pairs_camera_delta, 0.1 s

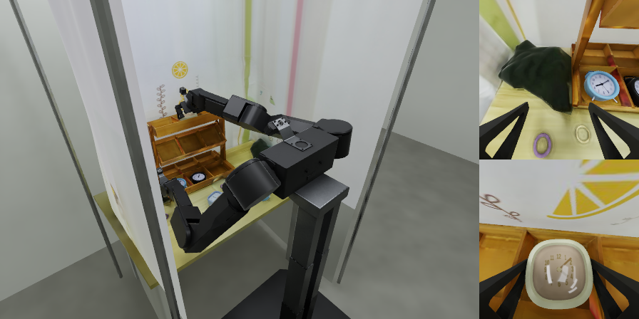R -274 -232 1499, -40 42 81, 75 -35 56, 94. L -387 152 1433, -50 16 85, 78 -35 52, 97. Base. Camera 1045, 0 -83 -56

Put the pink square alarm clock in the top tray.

R: position x=+2 y=+6 z=+5 rotation rx=-0.5 ry=+0.8 rz=-0.4 grip=-19 | L: position x=+0 y=+0 z=+0 rotation rx=-0.1 ry=+0.0 rz=+0.0 grip=+1 | base forward=+0 left=+0 turn_left=+0.0
